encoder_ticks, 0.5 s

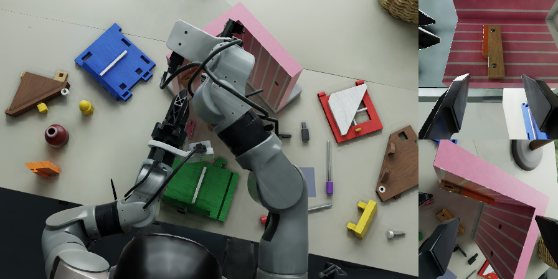R joints -112 -13 65 49 15 62 58, 415 21 225, 51 19 -84, 85 -29 45, 83. L joints -24 32 -56 -24 66 57 -9, 352 69 129, 99 -15 -1, -1 0 -100, 56. Camera 77 -32 936, 25 5 -97, 20 -98 0
775,1903,2787,2609,2221,2753,2710,83,1771,2417,1411,1778,2797,2702,1943,56

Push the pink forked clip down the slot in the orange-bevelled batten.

846,1758,2832,2249,2227,2788,2719,21,1888,2609,1559,1724,2636,2552,2109,58
